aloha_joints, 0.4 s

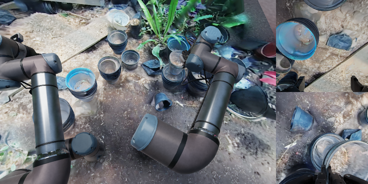R joints 62 -105 107 -101 -81 36, 458 -296 328, 22 6 -97, 86 45 22, 5. L joints 108 -115 107 -109 -99 16, 369 468 443, 48 -1 -88, -1 100 -2, 87. Camera -131 -17 1088, 46 0 -89, 3 -100 2
[1.886, -2.001, 1.864, -1.898, -1.728, 0.283, 1.00, 1.083, -1.824, 1.863, -1.770, -1.411, 0.628, 0.06]

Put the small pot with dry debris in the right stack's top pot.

[1.886, -2.001, 1.864, -1.898, -1.728, 0.283, 1.00, 1.077, -1.771, 2.073, -2.037, -1.406, 0.616, 0.00]
